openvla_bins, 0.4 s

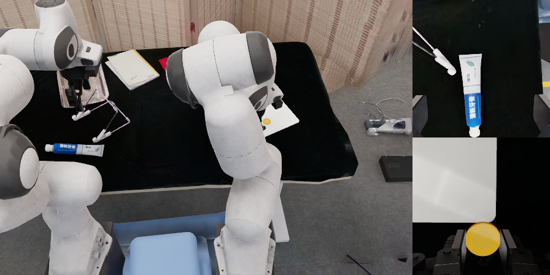R 157 -30 1435, -2 57 82, 45 73 -50, 27. L -369 -118 1212, 0 63 78, -5 78 -62, 85. Camera 1190, 0 -61 -79

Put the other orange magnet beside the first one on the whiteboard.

153 107 145 128 128 128 0 128 128 128 128 128 128 255
